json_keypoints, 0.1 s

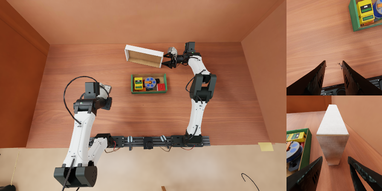R 555 -129 82, 25 87 -43, 96 -28 -1, 62. L 234 239 149, 33 -8 -94, -25 -97 -1, 40. Camera 39 25 878, 30 0 -95, -1 -100 0
{"right": {"points": [524.5, -233.7, 133.5, 515.5, -117.9, 82.8, 593.9, -140.9, 82.1]}, "left": {"points": [193.7, 248.6, 261.9, 226.4, 210.2, 149.1, 241.1, 267.9, 149.4]}}

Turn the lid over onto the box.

{"right": {"points": [527.1, -227.5, 122.8, 512.1, -109.7, 77.9, 592.3, -130.0, 74.3]}, "left": {"points": [193.6, 248.5, 262.0, 226.4, 209.9, 149.2, 241.2, 268.2, 149.6]}}
